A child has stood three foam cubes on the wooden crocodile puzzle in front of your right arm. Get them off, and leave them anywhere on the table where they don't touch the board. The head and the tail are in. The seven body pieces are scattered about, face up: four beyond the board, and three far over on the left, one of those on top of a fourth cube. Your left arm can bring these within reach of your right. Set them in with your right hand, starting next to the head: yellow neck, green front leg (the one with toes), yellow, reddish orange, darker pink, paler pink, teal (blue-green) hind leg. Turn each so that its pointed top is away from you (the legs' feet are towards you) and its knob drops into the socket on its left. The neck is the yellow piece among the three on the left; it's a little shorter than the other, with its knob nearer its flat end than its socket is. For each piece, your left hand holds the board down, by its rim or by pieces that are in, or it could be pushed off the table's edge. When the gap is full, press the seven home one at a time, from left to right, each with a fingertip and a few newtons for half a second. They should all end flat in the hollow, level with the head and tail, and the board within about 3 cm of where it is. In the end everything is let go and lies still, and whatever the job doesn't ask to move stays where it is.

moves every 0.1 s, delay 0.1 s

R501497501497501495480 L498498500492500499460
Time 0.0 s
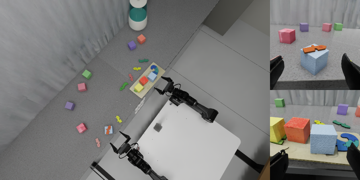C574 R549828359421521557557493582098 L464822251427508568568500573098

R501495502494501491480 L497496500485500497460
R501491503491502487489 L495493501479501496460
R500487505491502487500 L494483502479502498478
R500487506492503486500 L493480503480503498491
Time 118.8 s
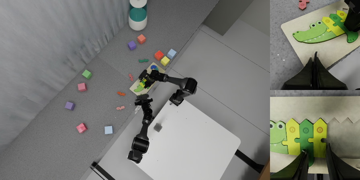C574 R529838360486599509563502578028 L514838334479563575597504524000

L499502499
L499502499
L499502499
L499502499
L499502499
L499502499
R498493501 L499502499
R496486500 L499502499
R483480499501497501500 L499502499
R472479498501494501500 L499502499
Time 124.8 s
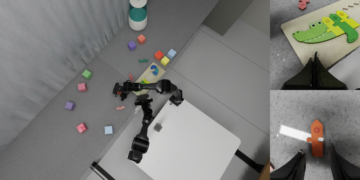C574 R477837337479598505532503595037 L514838334479563575597504524000

R502511500 L499502499
R502510500 L499502499
R502510500 L499502499
R502510500 L499502499
R501508500 L499502499
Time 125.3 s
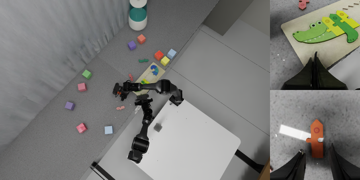C574 R478838337479598505532502595037 L514838334479563575597504524000

R501505500 L499502499
R501502500 L499502499
L499502499
L499502499
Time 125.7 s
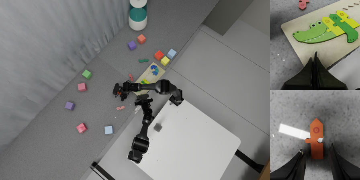C574 R478840337480598505532502595037 L514838334479563575597504524000

R500501500500500499476 L499502499
R500501500500500499476 L499502499
R501501499500500500487 L499502499
R500501499500500500495 L499502499
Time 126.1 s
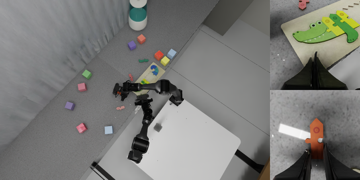C574 R478840337480598505532502595019 L514838334479563575597504524000

R500501499500500500495 L499502499
R500501499500500500495
R500496499500500500505 L499502499
R501491499500500501500 L499502499
R503485502500501502500 L499502499
R505480506500502503500 L499502499
R512475517500504504500 L499502499
R519473528500506504500 L499502499
R521475532500506503500 L499502499
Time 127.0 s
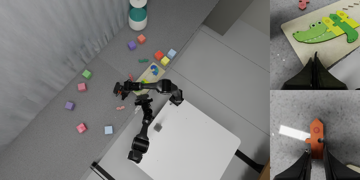C574 R480836339478598505534502594019 L514838334479563575597504524000

R524479533500506502500 L499502499
R527484531500506500500 L499502499
R530487531500507499500 L499502499
R535489528499507499500 L499502499
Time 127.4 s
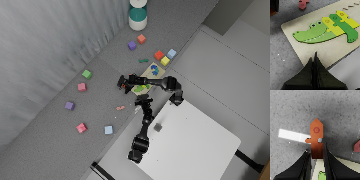C574 R487831350478597508541502591019 L514838334479563575597504524000

R539491524499507498500 L499502499
R541493521499507498500 L499502499
R542496515499507498500 L499502499
R543498512498507498500 L499502499
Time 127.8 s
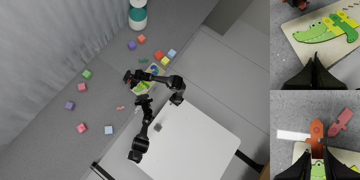C574 R500829358481598509548501588019 L514838334479563575597504524000

R544500510498507499500 L499502499
R528500507499505500500 L499502499
R527503506499505500500 L499502499
R530506507499506500500 L499502499
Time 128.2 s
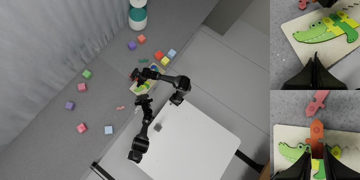C574 R514829361483598510555501584019 L514838334479563575597504524000

R535508509499507500500 L499502499
R526506507499505500500 L499502499
R520508505499504501500 L499502499
R516510504499503501500 L499502499
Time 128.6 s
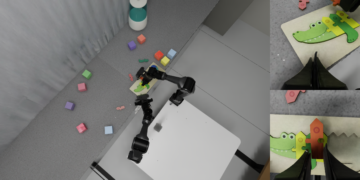C574 R524830363484598511560501580019 L514838334479563575597504524000

R515512504499504500500 L499502499
R512511504499503500500 L499502499
R509510503 L499502499
R507509503499502500500 L499502499
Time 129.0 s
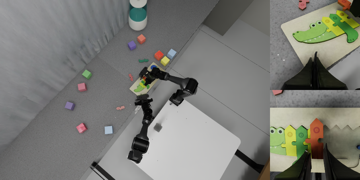C574 R529833364483598512562501578019 L514838334479563575597504524000

R506508503 L499502499
R505508503499502500500 L499502499
R505508502 L499502499
R505507502499502500500 L499502499
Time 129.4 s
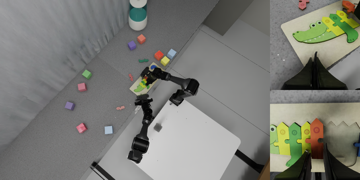C574 R532835365483598513564501577019 L514838334479563575597504524000

R503506501 L499502499
R500505501 L499502499
R498504501 L499502499
R498503501 L499502499
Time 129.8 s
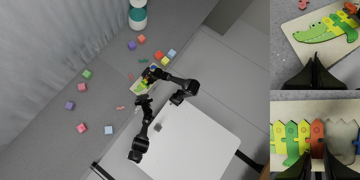C574 R533835365483598513564501577019 L514838334479563575597504524000

R498504501 L499502499
R498504501 L499502499
R498503500 L499502499
R499503500 L499502499
R499503500 L499502499
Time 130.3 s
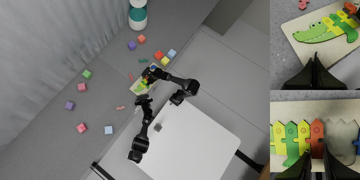C574 R533836365483598512565501576019 L514838334479563575597504524000

L499502499
L499502499
L499502499
L499502499
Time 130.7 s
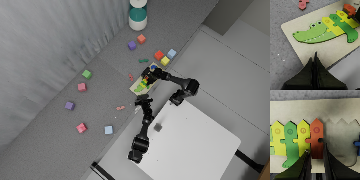C574 R533836365483598512565502576019 L514838334479563575597504524000

L499502499
R500500500 L499502499
R500501499 L499502499
L499502499
L499502499
R501501499 L499502499
R501501498 L499502499
R501501499 L499502499
R501501499 L499502499
R501501499 L499502499
R501501499 L499502499
L499502499
L499502499
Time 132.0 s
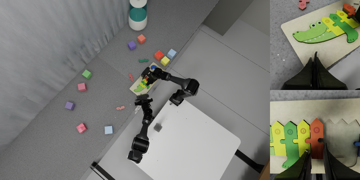C574 R533837365483598512565502576019 L514838334479563575597504524000

L499502499
L499502499
R500500499 L499502499
R501500498 L499502499
L499502499
L499502499
L499502499
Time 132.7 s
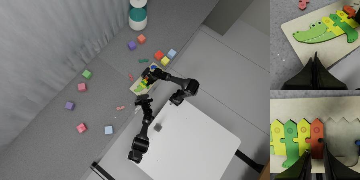C574 R533837365484598512565502576019 L514838334479563575597504524000

L499502499
L499502499
L499502499
L499502499
L499502499
L499502499
L499502499
R500501500 L499502499
L499502499
L499502499
R500501501 L499502499
L499502499
R500502501 L499502499
R500503501 L499502499
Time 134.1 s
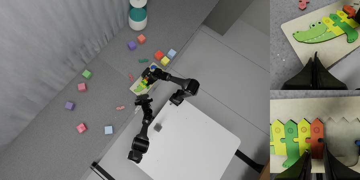C574 R533837365483598512565502576019 L514838334479563575597504524000

R500503501 L499502499
R500502501 L499502499
R500502501 L499502499
R500502501 L499502499
